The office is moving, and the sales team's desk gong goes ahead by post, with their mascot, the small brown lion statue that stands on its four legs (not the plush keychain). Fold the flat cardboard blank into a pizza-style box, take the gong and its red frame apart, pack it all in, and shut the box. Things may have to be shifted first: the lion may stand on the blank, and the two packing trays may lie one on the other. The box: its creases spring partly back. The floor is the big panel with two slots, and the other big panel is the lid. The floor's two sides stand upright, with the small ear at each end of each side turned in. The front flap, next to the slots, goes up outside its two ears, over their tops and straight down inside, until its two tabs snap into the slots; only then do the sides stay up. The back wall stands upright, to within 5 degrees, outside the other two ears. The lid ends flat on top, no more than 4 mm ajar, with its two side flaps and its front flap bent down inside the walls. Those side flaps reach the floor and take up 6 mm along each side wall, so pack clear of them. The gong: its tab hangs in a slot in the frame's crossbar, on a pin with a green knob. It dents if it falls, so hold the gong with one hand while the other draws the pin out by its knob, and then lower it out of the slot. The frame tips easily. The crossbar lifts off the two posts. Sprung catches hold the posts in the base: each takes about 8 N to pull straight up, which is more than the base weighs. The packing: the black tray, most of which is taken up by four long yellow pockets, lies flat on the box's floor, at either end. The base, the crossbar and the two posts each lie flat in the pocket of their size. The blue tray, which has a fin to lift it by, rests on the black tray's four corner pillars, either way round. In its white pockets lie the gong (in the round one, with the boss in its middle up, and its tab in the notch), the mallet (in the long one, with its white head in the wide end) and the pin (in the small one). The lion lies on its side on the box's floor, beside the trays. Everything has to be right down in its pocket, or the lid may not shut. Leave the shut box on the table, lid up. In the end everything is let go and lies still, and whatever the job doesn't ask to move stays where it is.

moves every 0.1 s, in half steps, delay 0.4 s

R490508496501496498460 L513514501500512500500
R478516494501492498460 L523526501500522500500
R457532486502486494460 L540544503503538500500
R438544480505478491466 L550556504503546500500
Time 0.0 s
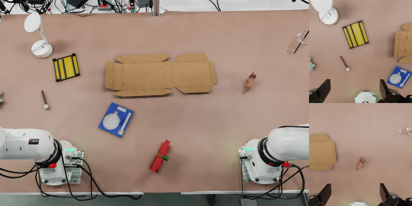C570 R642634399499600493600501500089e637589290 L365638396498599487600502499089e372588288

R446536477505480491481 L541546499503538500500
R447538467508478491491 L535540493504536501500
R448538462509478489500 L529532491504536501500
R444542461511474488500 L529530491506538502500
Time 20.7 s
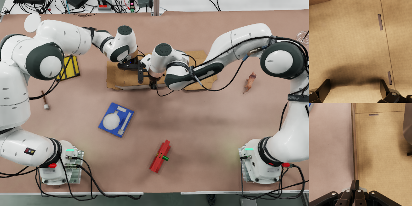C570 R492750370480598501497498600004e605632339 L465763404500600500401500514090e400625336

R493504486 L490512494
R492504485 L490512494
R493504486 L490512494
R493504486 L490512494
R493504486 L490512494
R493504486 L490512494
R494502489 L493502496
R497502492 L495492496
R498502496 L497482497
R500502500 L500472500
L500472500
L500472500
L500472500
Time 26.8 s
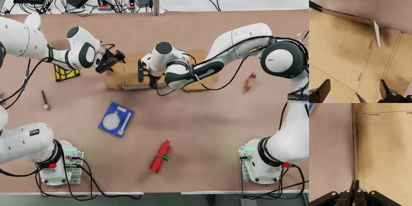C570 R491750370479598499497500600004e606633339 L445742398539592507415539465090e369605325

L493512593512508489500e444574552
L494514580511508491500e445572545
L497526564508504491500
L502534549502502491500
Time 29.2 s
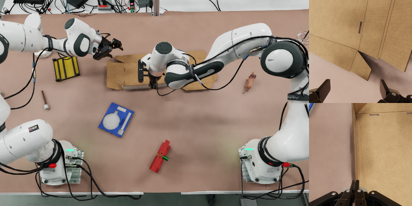C570 R491750370479598499496501600004e606633339 L440751428548587513416549476090e352630342

hold
hold
hold
hold
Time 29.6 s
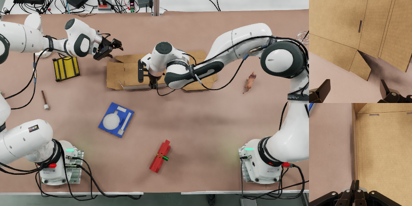C570 R491750370479598499496501600004e606633339 L440752428548587513417550476090e351631343

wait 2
L505510491
L511520488
L521520489
L528518492
L532514496
L534510501
L530506505
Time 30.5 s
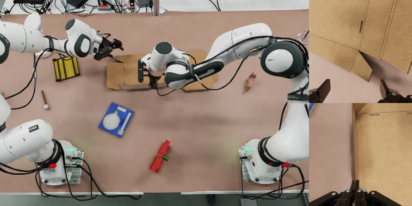C570 R491750370479598499496501600004e606633339 L441752428548586513417550476090e352632343

L527500508
L523492510
L520486507
L520480504
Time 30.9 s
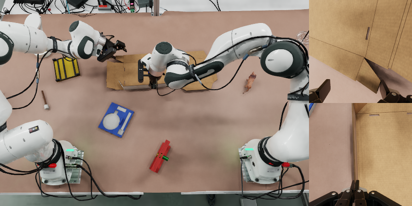C570 R491750370479598499496501600004e606633339 L447753426549586513417551476090e354632344

L521476503
L527472500
L531470498
L535468496
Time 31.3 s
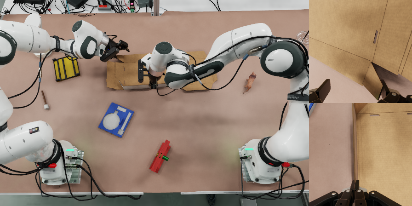C570 R491750370479598499496501600004e606633339 L451752426549586513417551476090e357632344

L538470496
L499472502
L458476508
L419478511
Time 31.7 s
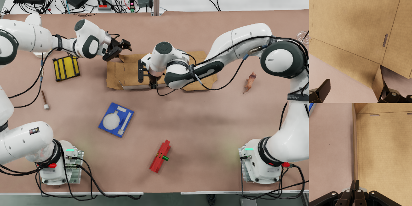C570 R491750370479598499496501600004e606633339 L455749425550586513418551476090e359631344

L393480510
L395484501499504504500e430482473
L396496486498506509500e443476471
L400506471495508514500
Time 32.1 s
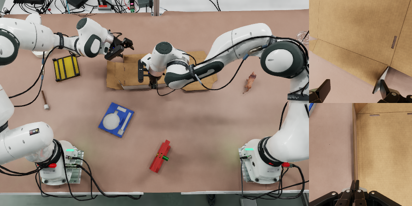C570 R491750370479598499496501600004e606633339 L457746426549586514418551476090e360629343

L420510467495508514500
L423516454494508522500
L423522446495508524500
L429520448496506526500
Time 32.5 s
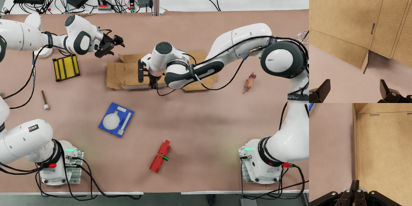C570 R491750370479598499496501600004e606633339 L442745429548587515418550474090e352628341

L443522432497504521500
L459520416497502516500
L472516422498502511500
L487512427501500508500
